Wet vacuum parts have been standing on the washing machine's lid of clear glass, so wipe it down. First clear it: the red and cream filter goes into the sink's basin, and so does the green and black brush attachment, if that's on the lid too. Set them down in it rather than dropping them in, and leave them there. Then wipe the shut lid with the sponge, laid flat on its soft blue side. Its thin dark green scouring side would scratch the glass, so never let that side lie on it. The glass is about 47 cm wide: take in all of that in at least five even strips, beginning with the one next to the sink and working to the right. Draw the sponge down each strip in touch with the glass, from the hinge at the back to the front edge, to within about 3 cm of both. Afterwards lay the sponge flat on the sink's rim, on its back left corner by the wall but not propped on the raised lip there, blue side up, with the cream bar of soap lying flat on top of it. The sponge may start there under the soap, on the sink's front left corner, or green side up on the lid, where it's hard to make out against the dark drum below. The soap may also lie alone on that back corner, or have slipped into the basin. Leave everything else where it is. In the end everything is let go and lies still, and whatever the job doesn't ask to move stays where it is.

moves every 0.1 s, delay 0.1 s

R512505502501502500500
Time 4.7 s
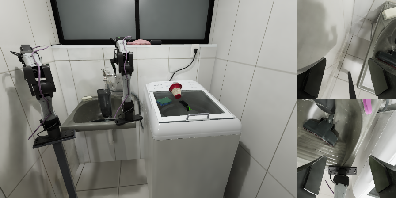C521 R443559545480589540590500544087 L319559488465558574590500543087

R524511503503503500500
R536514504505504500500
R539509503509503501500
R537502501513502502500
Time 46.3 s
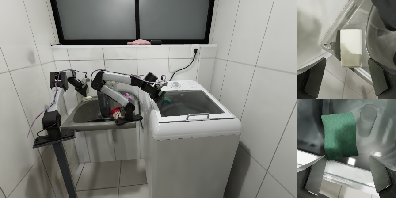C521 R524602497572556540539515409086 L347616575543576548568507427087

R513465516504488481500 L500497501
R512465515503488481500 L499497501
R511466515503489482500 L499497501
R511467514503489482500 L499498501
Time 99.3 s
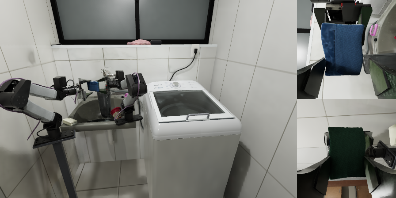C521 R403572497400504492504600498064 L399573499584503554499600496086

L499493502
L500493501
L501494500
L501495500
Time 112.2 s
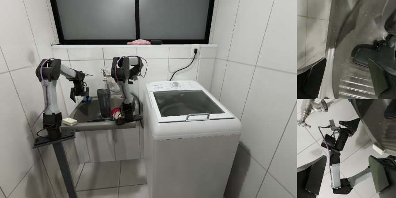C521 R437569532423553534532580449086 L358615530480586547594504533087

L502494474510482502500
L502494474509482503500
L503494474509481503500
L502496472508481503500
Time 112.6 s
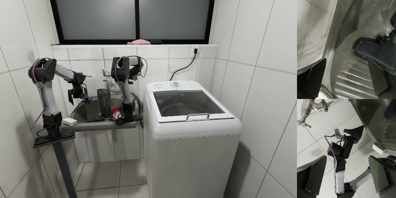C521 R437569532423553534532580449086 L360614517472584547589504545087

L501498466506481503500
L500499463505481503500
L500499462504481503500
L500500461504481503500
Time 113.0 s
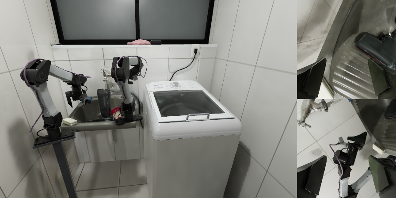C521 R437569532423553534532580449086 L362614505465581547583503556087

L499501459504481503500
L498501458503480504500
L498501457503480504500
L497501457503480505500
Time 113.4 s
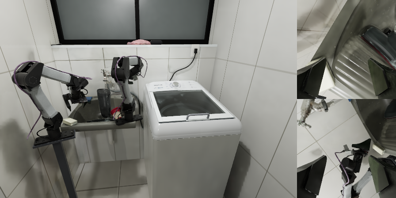C521 R437569532423553534532580449086 L365613492460580544575501567087

L496501455502480505500
L494501457502480505500
L493500462502482505500
L491500468502484506500
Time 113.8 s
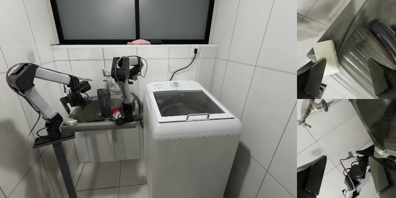C521 R437569532423553534532580449086 L368614481455580540566500575087

L490499478502487506500
L490498482502489506500
L490498484502490506500
L491498485501492506500
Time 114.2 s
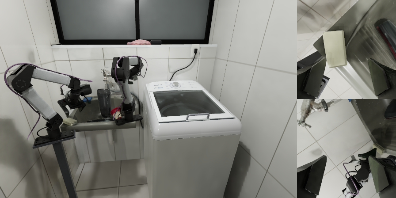C521 R437569532423553534532580449086 L368614473450579535557499582087

L491498486501493506500
L491498488501494506500
L491498488501495507500
L491498488501495506500
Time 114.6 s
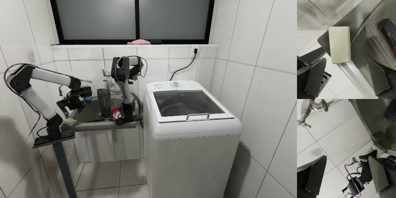C521 R437569532423553534532580449086 L369614469448579534553499585087

L492498488500495506500
L491498491500496506500
L491498494500496506500
L491498496499497506500
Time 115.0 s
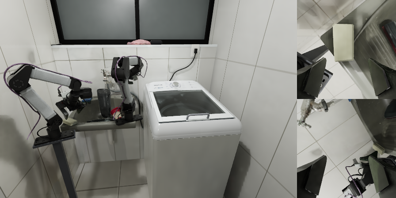C521 R437569532423553534532580449086 L369614467447578533551498586087

L491498496499498506500
L492498497498499506500
L492498497498499506500
L493499498499500506500
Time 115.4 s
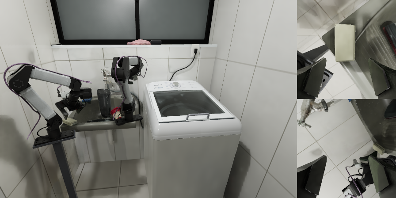C521 R437569532423553534532580449086 L368614466446578532549498587087

L495499500499500505500
L497499501500500503500
L498499501
hold
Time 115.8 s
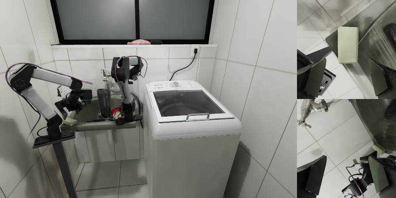C521 R437569532423553534532580449086 L367614465442576531549502587087

hold
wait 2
L498509502499500500500
L496519503498500501500
L495528505496501501500
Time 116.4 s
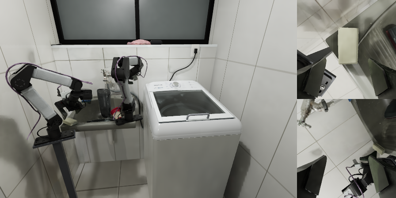C521 R437569532423553534532580449086 L366614465442575530548502587087

L496534507496501501500
L500529510498502499500
L502525510499503498500
L504516510501503497500
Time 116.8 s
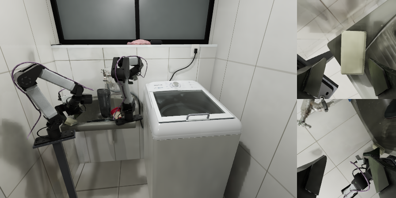C521 R437569532423553534532580449086 L363623465438575525547510588087

L504510508502503498500
L504506507502502498500
L503505505
L502505504
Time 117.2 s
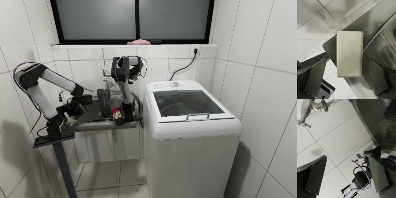C521 R437569532423553534532580449086 L363625466439575526548508587087

L502505503
L502504502500501499460
L501502502500501499460
L501501501500500499460
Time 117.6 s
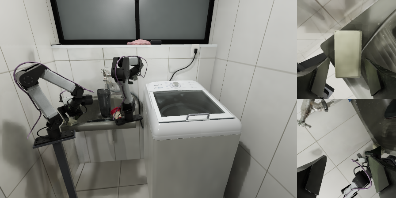C521 R437569532423553534532580449086 L364626467440575527549508587061

L500501500500500500460
L500501500500500499460
L500501500500500499460
L501495499
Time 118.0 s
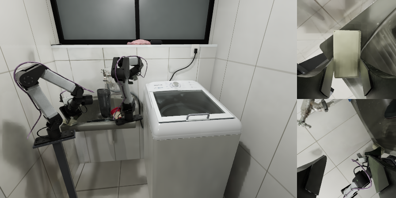C521 R437569532423553534532580449086 L364626467440575527550508586051

L503490498
L505480497
L507471496
L510462496
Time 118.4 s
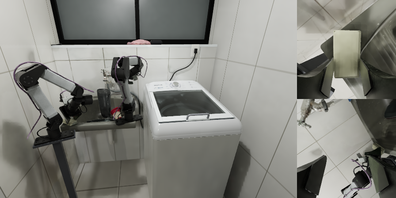C521 R437569532423553534532580449086 L364624467440575527550509586051

L511459495
L506469492
L501480490498497500490
L499487490498497500490
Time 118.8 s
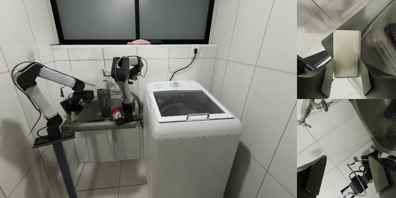C521 R437569532423553534532580449086 L367616468440575529551507586051

L501489492
L503490494
L504490495
L503492496
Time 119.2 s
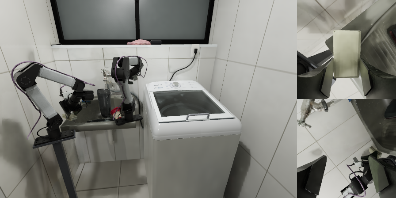C521 R437569532423553534532580449086 L366615467439575528549508587051

L501494497
L500497497
hold
hold
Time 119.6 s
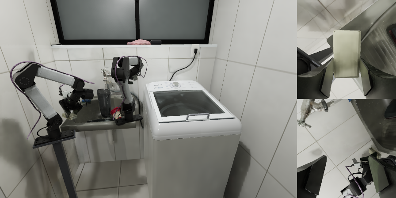C521 R437569532423553534532580449086 L367613466440575527548508587051

hold
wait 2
L498500514500504499490
L496499526501507499490
L495498540502511498490
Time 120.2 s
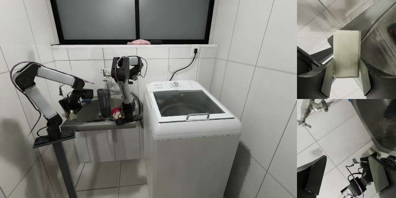C521 R437569532423553534532580449086 L366613466440576526549509587051

L496497550503514498490
L497496556504517498490
L497495560505518499490
L497496561505519499490
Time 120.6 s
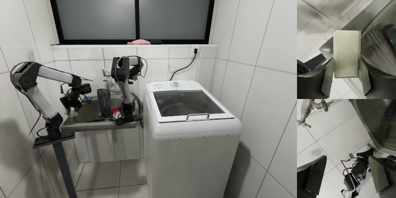C521 R437569532423553534532580449086 L364613476445579529555508583051

L498497561505519499490
L499498562504519498490
L500497563505518497490
L500496564506518497490
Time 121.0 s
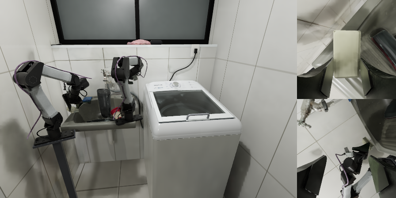C521 R437569532423553534532580449086 L361612489451580535566508574051

L500496565507518497490
L500496566507518497490
L499495567507518497490
L498494567508517496490
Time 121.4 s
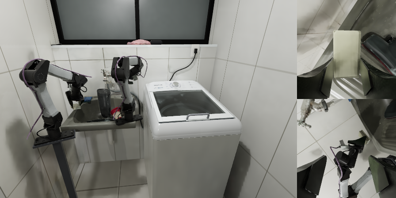C521 R437569532423553534532580449086 L360612503458582540576507565051

L498493567509517496490
L497493566509517496490
L497493567509517497490
L497493567509517497490
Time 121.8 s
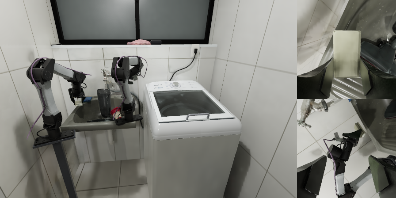C521 R437569532423553534532580449086 L358611517467583544584504555051

L496493567509517497490
L496494566509517497490
L495494566509517497490
L495494566510517497490
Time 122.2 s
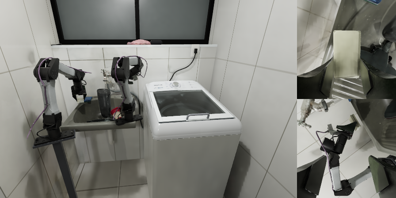C521 R437569532423553534532580449086 L357611529475584548589501545051

L494494565510517497490
L494495564509516497490
L494495563509516497490
L494497561508517497490
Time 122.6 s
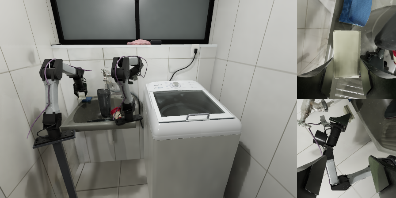C521 R437569532423553534532580449086 L355609545483584552594497534051

L494499557506517497490
L493507553505516497490
L494512548505514497490
L496515536504511498490
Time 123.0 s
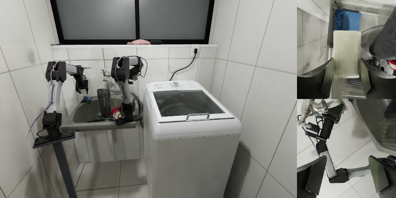C521 R437569532423553534532580449086 L353608562494582557598493521051

L498519529504509498490
L498518525504507499490
L497517525506505499490
L496516525506504499490
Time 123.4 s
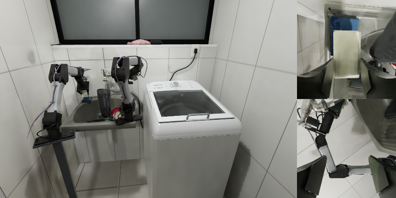C521 R437569532423553534532580449086 L353613566498584555599492515051

L495511523507503499490
L495506523508503499490
L495502523509503499490
L495501523509503499490
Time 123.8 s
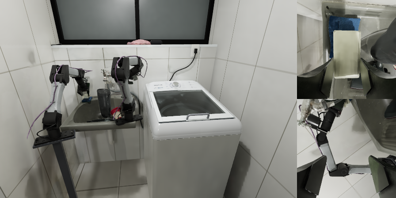C521 R437569532423553534532580449086 L353616567499585553599492515050

L495501523509503499490
L495501523509503500490
L495504521509502500490
L497504519508502500490
